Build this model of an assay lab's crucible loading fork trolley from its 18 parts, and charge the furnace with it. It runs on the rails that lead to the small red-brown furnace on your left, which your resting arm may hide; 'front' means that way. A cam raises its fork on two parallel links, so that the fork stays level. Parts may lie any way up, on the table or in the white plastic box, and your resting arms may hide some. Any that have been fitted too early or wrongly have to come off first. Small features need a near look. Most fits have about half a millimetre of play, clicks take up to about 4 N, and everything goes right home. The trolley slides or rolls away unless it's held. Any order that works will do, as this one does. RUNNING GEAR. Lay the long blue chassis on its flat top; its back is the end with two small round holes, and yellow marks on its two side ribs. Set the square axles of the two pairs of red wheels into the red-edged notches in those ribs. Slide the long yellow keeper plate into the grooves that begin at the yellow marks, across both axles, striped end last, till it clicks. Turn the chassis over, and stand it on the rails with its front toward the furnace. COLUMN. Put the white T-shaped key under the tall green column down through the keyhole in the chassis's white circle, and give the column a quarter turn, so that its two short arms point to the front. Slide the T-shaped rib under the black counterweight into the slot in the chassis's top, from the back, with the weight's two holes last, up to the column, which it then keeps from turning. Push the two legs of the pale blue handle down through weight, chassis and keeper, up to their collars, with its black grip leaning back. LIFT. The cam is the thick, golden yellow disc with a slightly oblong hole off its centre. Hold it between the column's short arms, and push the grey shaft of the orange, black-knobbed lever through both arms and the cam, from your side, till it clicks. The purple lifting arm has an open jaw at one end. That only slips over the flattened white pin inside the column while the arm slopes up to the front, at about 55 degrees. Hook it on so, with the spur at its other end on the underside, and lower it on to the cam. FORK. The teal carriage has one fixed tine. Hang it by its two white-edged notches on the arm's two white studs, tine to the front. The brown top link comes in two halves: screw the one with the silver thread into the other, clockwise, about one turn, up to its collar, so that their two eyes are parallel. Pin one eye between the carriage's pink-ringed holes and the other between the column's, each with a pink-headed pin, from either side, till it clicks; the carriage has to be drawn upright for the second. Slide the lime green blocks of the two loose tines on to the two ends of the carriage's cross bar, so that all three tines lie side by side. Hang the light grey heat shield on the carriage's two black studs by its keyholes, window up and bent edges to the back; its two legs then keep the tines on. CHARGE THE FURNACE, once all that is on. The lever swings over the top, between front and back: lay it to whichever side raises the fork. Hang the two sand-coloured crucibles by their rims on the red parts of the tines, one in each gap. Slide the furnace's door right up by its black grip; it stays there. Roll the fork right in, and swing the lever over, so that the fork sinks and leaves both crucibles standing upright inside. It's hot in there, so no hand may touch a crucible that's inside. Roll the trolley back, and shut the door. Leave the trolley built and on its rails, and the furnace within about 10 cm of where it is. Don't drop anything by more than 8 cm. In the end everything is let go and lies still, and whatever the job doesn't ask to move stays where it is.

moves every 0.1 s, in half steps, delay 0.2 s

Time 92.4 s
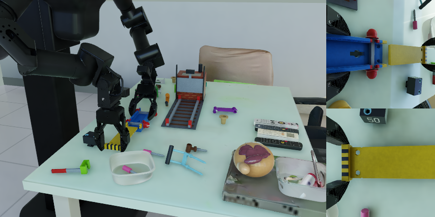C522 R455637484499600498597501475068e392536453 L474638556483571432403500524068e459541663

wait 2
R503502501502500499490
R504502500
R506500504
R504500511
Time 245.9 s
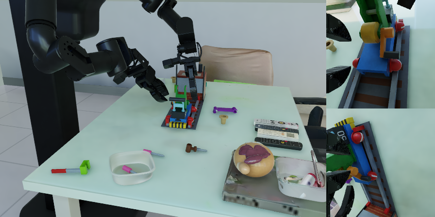C522 R503614559559576529518453586030e420550469 L536622576513582445517553583049e486520663

R497500503 L537506507521484478500
L538506502521482477500
L535508501520484479500
L533510502520484479500
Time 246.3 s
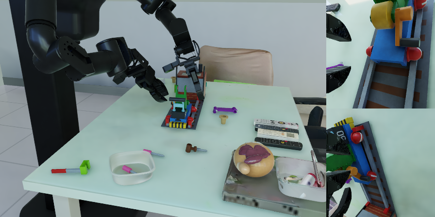C522 R502614559559576529518453586030e420550469 L546624579536586465513532594049e485523662

L536508505521484478500
L533512506521484478500
L535512507520484479500
L526512507517486484500
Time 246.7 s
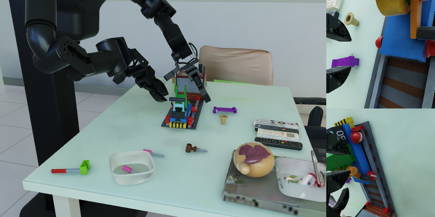C522 R502614560559576529518453586030e420550469 L554626581553583484506515599049e486528656

L517506504510492492500
L516504502508492493500
L520504507509492490500
L513504499505494491500
